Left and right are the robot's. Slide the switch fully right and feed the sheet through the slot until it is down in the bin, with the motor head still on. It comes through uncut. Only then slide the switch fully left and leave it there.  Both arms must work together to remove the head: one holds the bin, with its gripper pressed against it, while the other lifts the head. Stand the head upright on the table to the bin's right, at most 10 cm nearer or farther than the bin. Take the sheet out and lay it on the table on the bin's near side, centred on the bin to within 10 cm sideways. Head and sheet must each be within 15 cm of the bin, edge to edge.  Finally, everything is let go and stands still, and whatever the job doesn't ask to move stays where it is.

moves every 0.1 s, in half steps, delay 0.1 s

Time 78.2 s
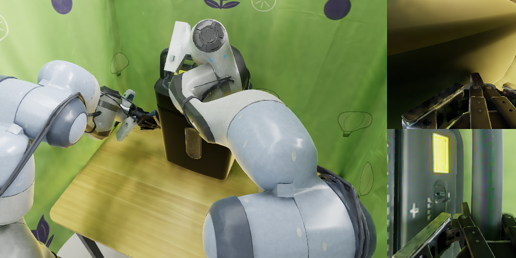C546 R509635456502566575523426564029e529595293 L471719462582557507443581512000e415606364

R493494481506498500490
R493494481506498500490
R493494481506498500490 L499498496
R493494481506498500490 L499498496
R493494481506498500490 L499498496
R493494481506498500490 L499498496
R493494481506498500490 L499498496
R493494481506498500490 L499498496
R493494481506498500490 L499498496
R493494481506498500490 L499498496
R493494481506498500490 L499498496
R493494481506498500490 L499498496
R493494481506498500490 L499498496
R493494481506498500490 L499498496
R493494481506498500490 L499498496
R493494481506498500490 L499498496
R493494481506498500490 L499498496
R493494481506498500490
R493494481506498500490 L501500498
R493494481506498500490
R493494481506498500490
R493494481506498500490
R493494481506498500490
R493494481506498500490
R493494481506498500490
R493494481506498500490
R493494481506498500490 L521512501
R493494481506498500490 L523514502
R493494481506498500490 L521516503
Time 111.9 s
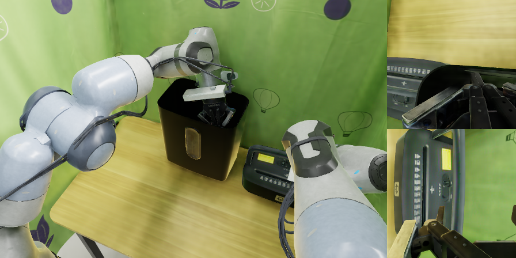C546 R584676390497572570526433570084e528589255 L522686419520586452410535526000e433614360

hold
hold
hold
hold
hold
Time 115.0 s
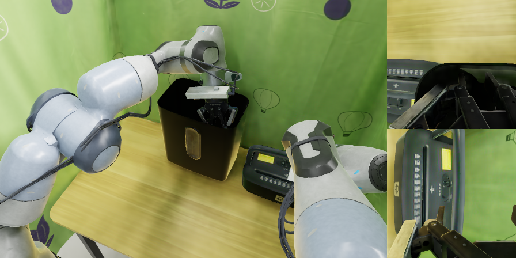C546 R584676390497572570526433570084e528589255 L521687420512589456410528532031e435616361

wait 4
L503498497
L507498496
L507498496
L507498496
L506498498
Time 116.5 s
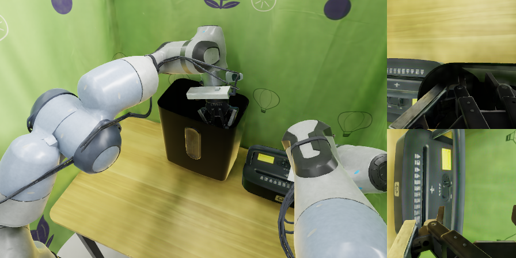C546 R584676390497572570526433570084e528589255 L522687420513589456410529532031e435616361

hold
hold
hold
L498500501500500500469
L498500501500500500469
L498500501500500500469
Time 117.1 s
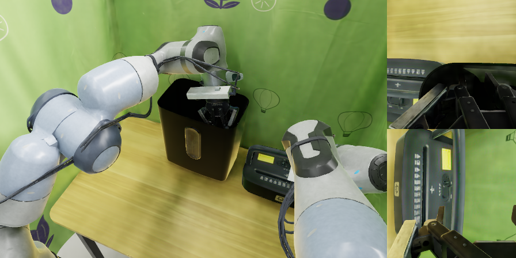C546 R584676390497572570526433570084e528589255 L522686420513589456410529532015e435616361

L498500501500500500484
hold
hold
hold
hold
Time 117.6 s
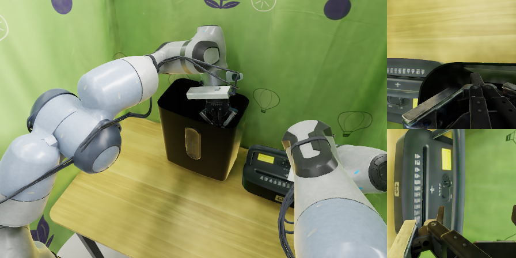C546 R584676390497572570526433570084e528589255 L522686420513589456410529532000e435616361

hold
hold
hold
hold
hold
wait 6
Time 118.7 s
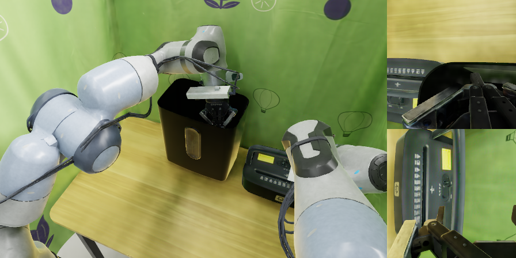C546 R584676390497572570526433570084e528589255 L522686420513589456410529532000e435616361

hold
hold
hold
L501510502500500500526
L502518506500500500526
L502518506500502500526
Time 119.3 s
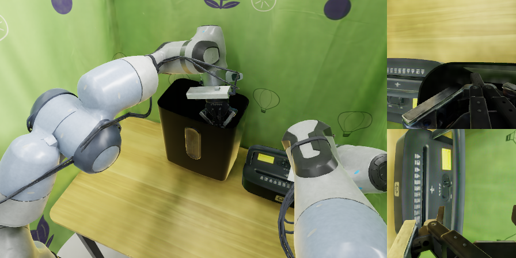C546 R584676390497572570526433570084e528589255 L522687420513589456410529532013e435616361

L503520505498502499513
L503522505497504497500
L505526505495504495500
L507528504494506493500
L506526500494506493500
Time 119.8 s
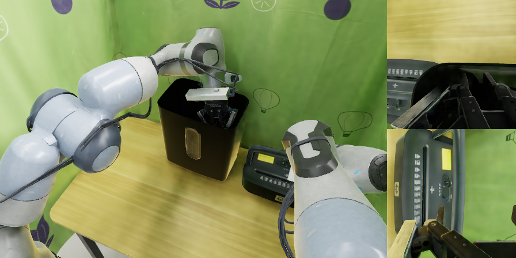C546 R584676390497572570526433570084e528589255 L522689420513588454410530531026e435617361

L507522494497504495500
L507518494
L507514496
L505508497
L505506497
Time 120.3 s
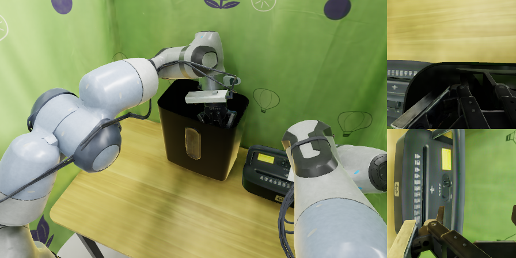C546 R584676390497572570526433570084e528589255 L522691419514587453410531531026e435617362

L505506497
L505506497
L505506497
L503506497
L503504497
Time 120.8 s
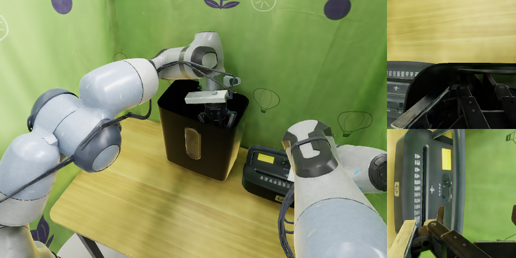C546 R584676390497572570526433570084e528589255 L522691419515587453411532532026e435617362

L502504499
L501504498
L501504498
L502504499
L502504499500500500507
L502504499500500500507
L502502499500500500507
hold
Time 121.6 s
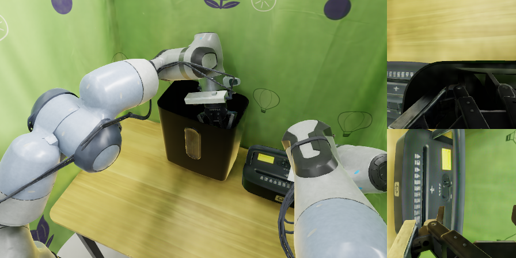C546 R584676390497572570526433570084e528589255 L522692419515587452411533532033e435617362

hold
hold
hold
hold
hold
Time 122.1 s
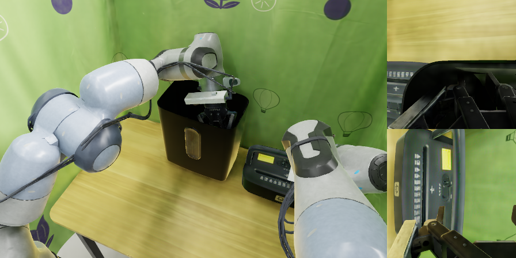C546 R584676390497572570526433570084e528589255 L522692419515587452411533532033e435617362

hold
L502498499500502500467
L502498499500500500467
L502498499500500500467
L495500505501500502483
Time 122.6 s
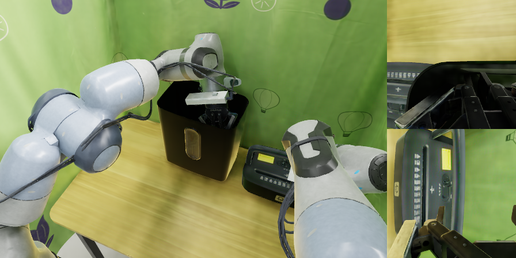C546 R584676390497572570526433570084e528589255 L523692418515586452412534533011e435617361

L492500508501500502489
L492500508501500502489
L492500508501500502489
L492500508
L493500506
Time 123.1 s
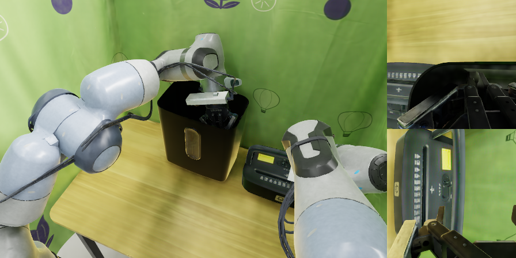C546 R584676390497572570526433570084e528589255 L523692418515587452412533533011e435617361

L493500506
L495500505
L495500505
L495500505
L497502503
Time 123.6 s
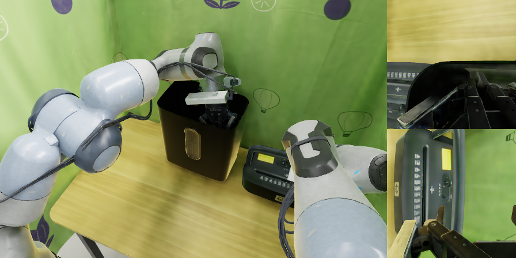C546 R584676390497572570526433570084e528589255 L523691419515586452411533532011e435617362

hold
hold
hold
hold
hold
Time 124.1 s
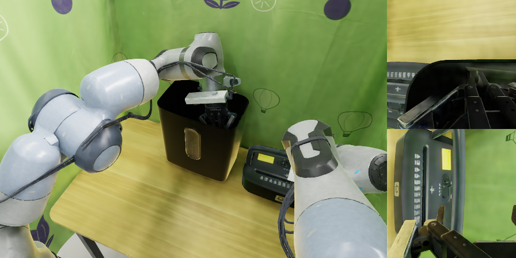C546 R584676390497572570526433570084e528589255 L523691419515586452411533532010e435617362

hold
hold
hold
hold
hold
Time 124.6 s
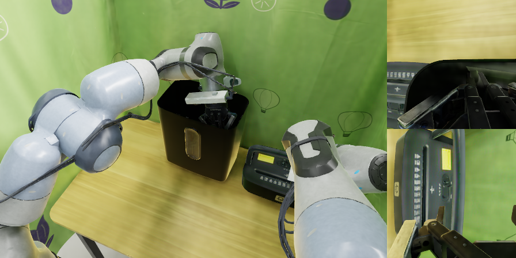C546 R584676390497572569526433570084e528589255 L522691419515587452411533533010e435617362

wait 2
L500482506502502499490
L499464511501504498490
L498446515501506498490
L501432518501508496490
L499418519502508493490
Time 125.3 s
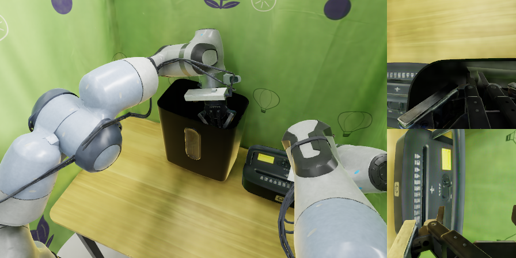C546 R584676390497572569526433570084e528589255 L521687420513587453412532535010e434617363

L497408519504508493490
L480388518508504490490
L463368518510502489490
L447350512509498487490
L435336505509498487490
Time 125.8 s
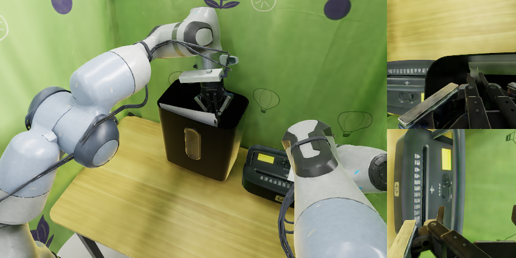C546 R584676390497572569526433570084e528589255 L517670425515589456414533538010e431615364

L430332494506496484490
L428336486504498482490
L428342480501498481491
L429346475501498481491
L431348473498498478491
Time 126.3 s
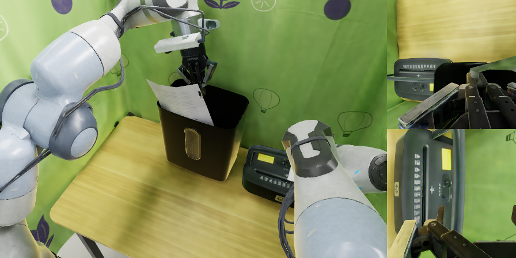C546 R584676390497572569526433570084e528589255 L502642426522589461415538537009e421606360

L432346469495500474491
L430348461491500465491
L429350457487500460491
L425352452484500457491
L424354446482502455491
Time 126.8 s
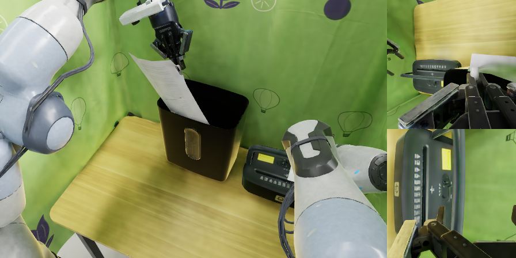C546 R584676390497572569526433570084e528589255 L487616423535584459420549534009e410600356

L422368434479504454491
L422382424477506452491
L428410416476510455491
L432432408472512456491
L445448411473512460491
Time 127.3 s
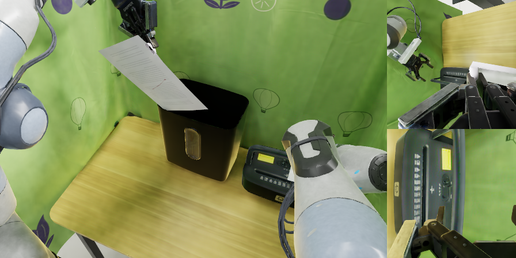C546 R584676390497572569526433570084e528589255 L471598414548572450432567530009e400595351

L447460409472512458491
L444466407470512456491
L455490423473512460491
L467512438476512463491
L482532457479512466491
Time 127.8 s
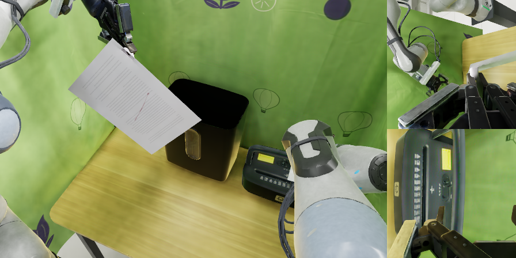C546 R584676390497572569526433570084e528589255 L461598404553557438444579525009e392592343

L495544466479510468491
L499550473480510470491
L500552477482508470491
L505556486485504473491
L508564498487502474491
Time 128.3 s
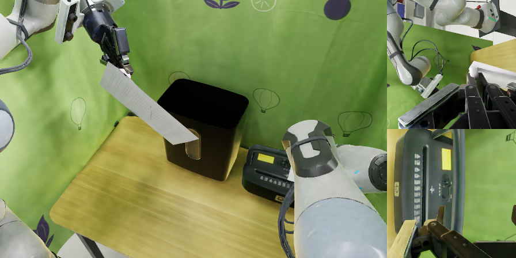C546 R584676390497572569526433570084e528589255 L459612401552546428453586521009e391591342

L514568507492500477491
L518574514495498481491
L519578518495496483491
L517578518498496484491
L512562515499496488491
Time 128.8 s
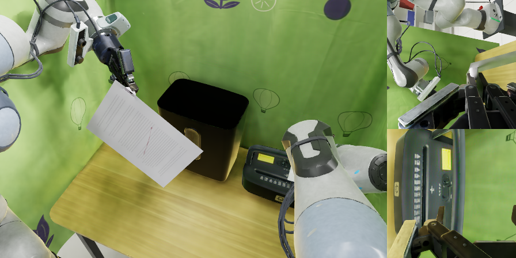C546 R584676390497572569526433570084e528589255 L461627403553539425459590517009e393592345

L510554514499496490491
L509546510501496489491
L507540511501496489491
L506534509501496489491
L506530507502496491491
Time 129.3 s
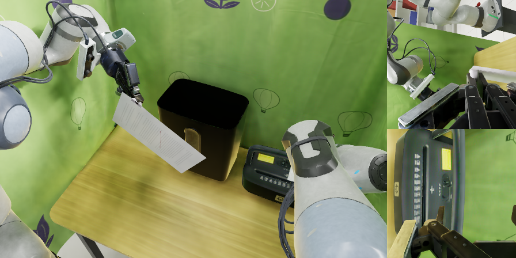C546 R584676390497572569526433570084e528589255 L462637406554536424461591515009e395593348

L505524505504496491491
L505520505504496491491
L505516503504496493491
L505516503504496493491
L505516505502496493491
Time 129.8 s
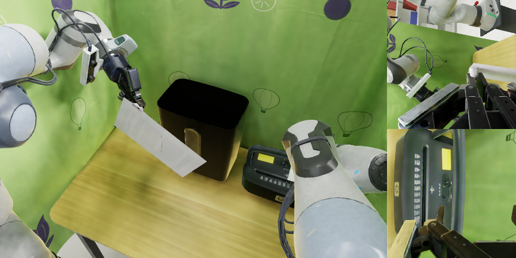C546 R584676390497572569526433570084e528589255 L462642407554536424462591516009e397594350

L505512503502496491491
L505508503502496491491
L504504501504494493491
L504498501504494493491
L504496499504494493491
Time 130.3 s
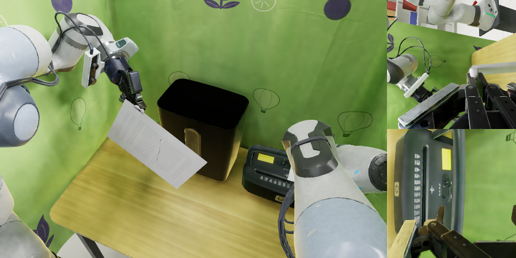C546 R584676390497572569526433570084e528589255 L462644407554536424462591515009e397595351

L503496497504496493491
L503494497502496493491
L504492493500496494491
L504490493501496496491
L506488492
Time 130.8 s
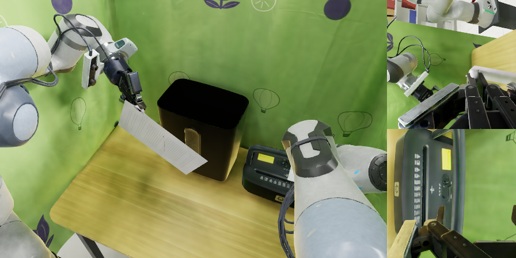C546 R584676390497572569526433570084e528589255 L462645408555536425463591517009e397594350

L507490494
L508492498
L508496500
L507500502
L505502503
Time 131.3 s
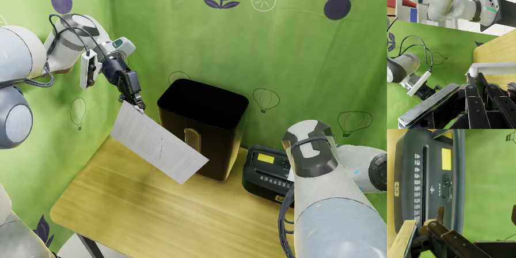C546 R584676390497572569526433570084e528589255 L462643406557535426465592517009e396593348

L503502503
L502500506
L502500506
L501500504
L501502504
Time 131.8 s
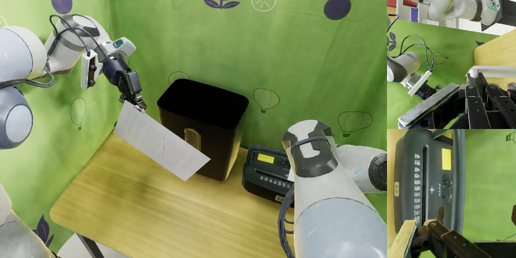C546 R584676390497572569526433570084e528589255 L463643406557535426465592517009e396593348

L501502504
L501502504
L501502504
L501502504
hold
